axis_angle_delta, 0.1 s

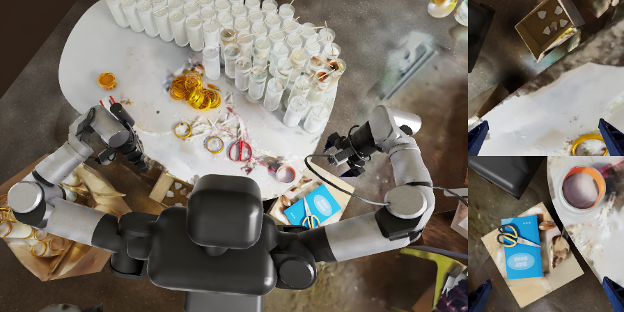R 317 -395 177, -20 31 -93, 84 54 -1, 102. L 310 324 140, 0 0 -100, 86 51 0, 103. Camera -7 -45 1110, 33 2 -94, 7 -100 1

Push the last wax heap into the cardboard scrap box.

done
